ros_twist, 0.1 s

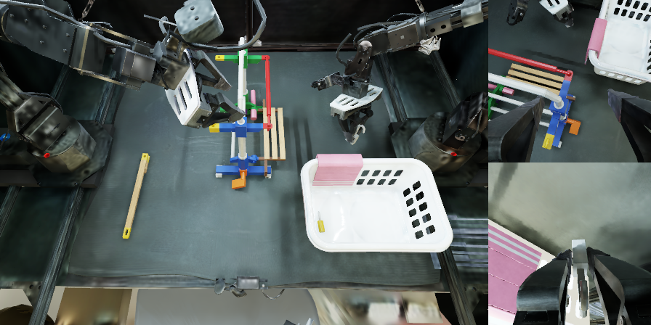R 17 -256 71, -38 -3 -92, 60 -77 -22, 11. L -70 27 307, 25 -73 -63, -94 -34 2, 59. Camera -399 -5 674, 50 2 -87, 1 -100 -2

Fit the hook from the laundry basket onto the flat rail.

right_twist: {linear: {x: 0.054, y: 0.087, z: -0.022}, angular: {x: 0.35, y: 0.19, z: -0.13}}
right_gripper: {position: 0.000}
left_twist: {linear: {x: 0.000, y: 0.000, z: 0.000}, angular: {x: 0.00, y: 0.00, z: 0.00}}
left_gripper: {position: 0.060}
